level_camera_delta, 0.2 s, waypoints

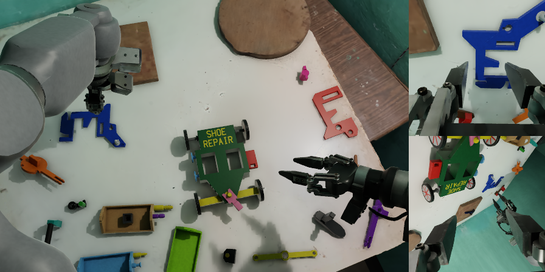R 172 723 192, -78 52 34, -61 -53 -59, 60. L -262 840 381, -23 97 0, 3 1 -100, 44. Camera 922, 0 94 33, 100 0 0

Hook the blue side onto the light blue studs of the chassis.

R500500500500500500501 L495503505500500500499
